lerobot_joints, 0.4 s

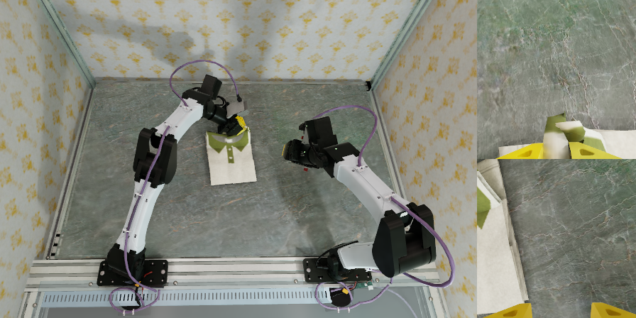R joints 16 80 56 -32 -7 30, 332 -181 144, 49 29 -82, -8 -92 -37, 30. L joints -19 147 128 -47 48 49, 475 -28 80, -4 -79 -61, -99 -6 14, 11. Camera -135 22 987, 47 -3 -88, -2 -100 3
{"right_j1.pos": 16.0, "right_j2.pos": 79.7, "right_j3.pos": 55.8, "right_j4.pos": -32.1, "right_j5.pos": -7.3, "right_j6.pos": 29.6, "right_grip.pos": 32, "left_j1.pos": -19.3, "left_j2.pos": 147.2, "left_j3.pos": 128.2, "left_j4.pos": -47.3, "left_j5.pos": 48.3, "left_j6.pos": 49.2, "left_grip.pos": 12}

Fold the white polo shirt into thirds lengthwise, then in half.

{"right_j1.pos": 16.0, "right_j2.pos": 79.7, "right_j3.pos": 55.8, "right_j4.pos": -32.1, "right_j5.pos": -7.3, "right_j6.pos": 29.6, "right_grip.pos": 32, "left_j1.pos": -18.9, "left_j2.pos": 147.4, "left_j3.pos": 128.3, "left_j4.pos": -48.8, "left_j5.pos": 49.7, "left_j6.pos": 49.8, "left_grip.pos": 0}
